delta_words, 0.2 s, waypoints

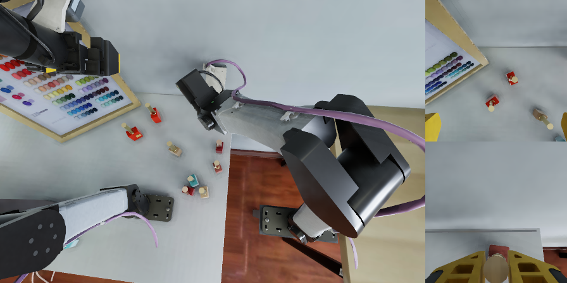R -20 534 331, 6 71 70, 100 2 -10, 13. L -268 304 273, 4 90 44, 100 1 -9, 93. Camera 606, -5 95 31, 100 6 0

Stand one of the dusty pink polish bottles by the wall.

R right 2 down 3 near 1 tipnear 1 tipright 1 close 13 L right 0
